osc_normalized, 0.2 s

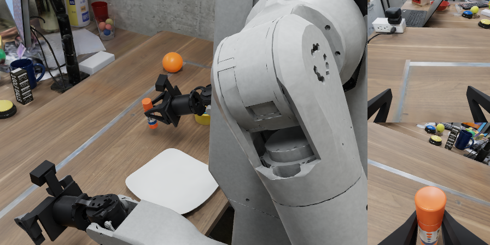R 475 -224 108, 92 14 -37, 24 -94 23, 27. L 451 243 147, 94 -1 -35, 0 -100 2, 89. Camera -124 648 801, 40 -72 -57, -87 -49 0

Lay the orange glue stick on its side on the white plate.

[-0.038, 0.037, 0.040, -0.115, 0.029, 0.125, 0.72, 0.000, 0.000, 0.000, 0.000, 0.000, 0.000, -0.98]
